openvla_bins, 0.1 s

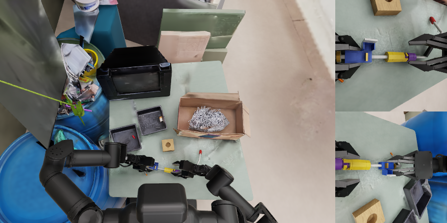R 39 327 1233, -75 12 65, 19 -91 38, 40. L -98 324 1263, 54 41 73, -18 91 -38, 24. Camera 1314, 2 -38 -92

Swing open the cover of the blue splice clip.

132 132 128 127 131 127 95 128 128 128 128 128 128 0
